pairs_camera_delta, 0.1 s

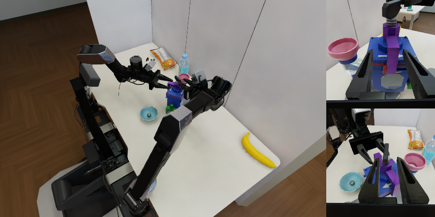R 91 -119 858, -60 -54 59, 79 -47 38, 29. L 25 -122 936, 92 30 -25, -39 71 -58, 48. Camera 831, 0 -64 -77

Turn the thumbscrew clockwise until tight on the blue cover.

R: position x=-3 y=-1 z=+1 rotation rx=+0.3 ry=-0.3 rz=-0.4 grip=+1 | L: position x=+0 y=+0 z=+0 grip=+1
